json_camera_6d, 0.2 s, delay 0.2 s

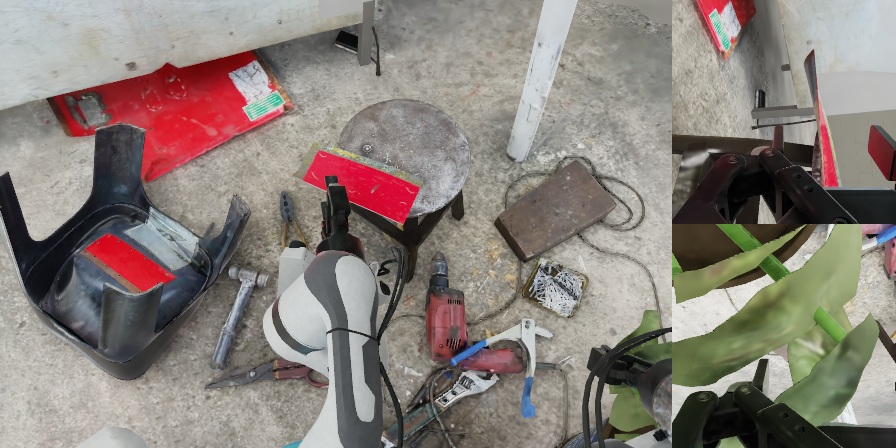R 391 177 819, 11 -7 99, -97 -23 9, 87. L -12 -53 1073, -14 -78 60, 12 -62 -78, 64. Camera 1226, 0 -42 -91
{"right": {"position": [0.391, 0.177, 0.819], "rotation": [-0.216, 0.971, 0.098, -0.970, -0.225, 0.093], "gripper": 0.087}, "left": {"position": [-0.012, -0.053, 1.073], "rotation": [-0.982, 0.039, -0.183, 0.120, -0.620, -0.776], "gripper": 0.064}}

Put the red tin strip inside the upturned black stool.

{"right": {"position": [0.391, 0.177, 0.819], "rotation": [-0.216, 0.971, 0.098, -0.970, -0.225, 0.093], "gripper": 0.087}, "left": {"position": [-0.012, -0.067, 1.079], "rotation": [-0.983, 0.038, -0.182, 0.121, -0.612, -0.781], "gripper": 0.064}}
